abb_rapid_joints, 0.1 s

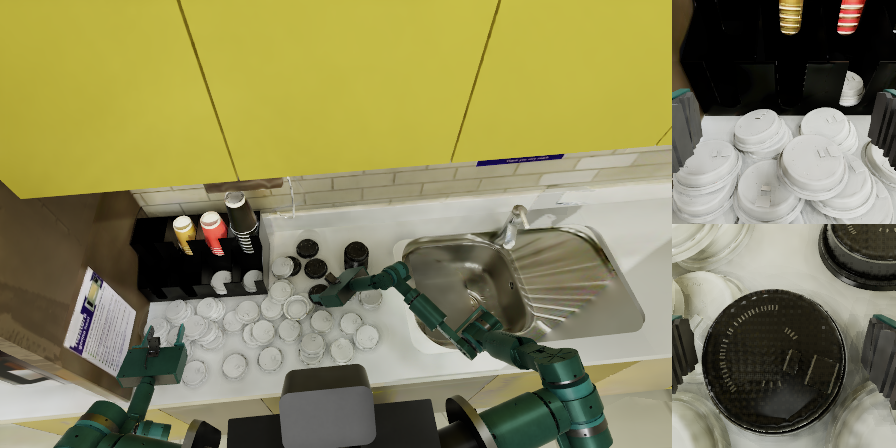R joints -63 87 67 -69 35 56 -13, 504 5 39, 32 59 -74, 71 -67 -23, 79. L joints 117 97 -90 -122 26 27 -22, 361 461 168, 94 -3 -35, -3 -100 0, 80. Camera -96 -13 1300, 57 -3 -82, -9 -100 -2
T_ROB_R: MoveAbsJ [-62.5,87.5,67.4,-68.5,34.6,55.6,-12.6], vmax, fine, tool0;
T_ROB_R: g_MoveTo 78.8;
T_ROB_L: MoveAbsJ [117.0,97.1,-90.4,-121.7,26.3,26.7,-22.2], vmax, fine, tool0;
T_ROB_L: g_MoveTo 80.0;

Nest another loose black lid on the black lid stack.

T_ROB_R: MoveAbsJ [-62.4,87.6,67.5,-67.5,35.1,55.2,-13.2], vmax, fine, tool0;
T_ROB_R: g_MoveTo 79.0;
